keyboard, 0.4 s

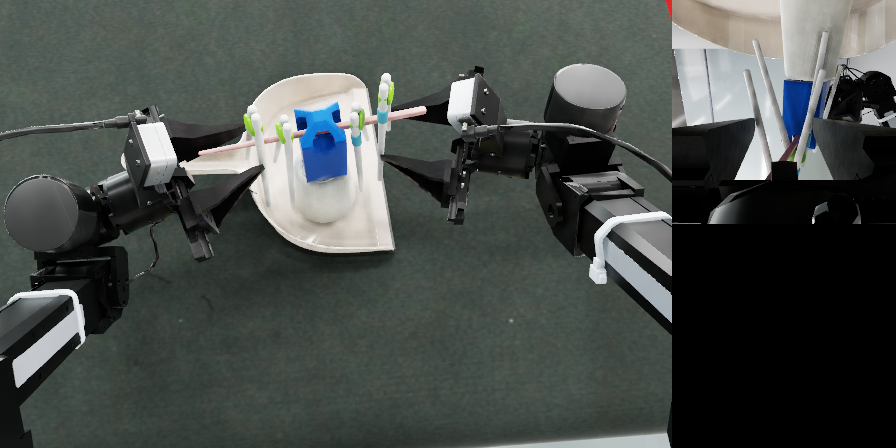R 59 586 305, -98 10 18, -18 2 -98, 53. L -86 555 272, 92 -10 39, -39 -4 92, 42. Camera 707, 0 94 33, 100 0 0

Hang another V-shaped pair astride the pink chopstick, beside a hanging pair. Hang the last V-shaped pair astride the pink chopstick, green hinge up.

R> a3 f12 s1 x18 L> d5 f10 w1 e1 x19
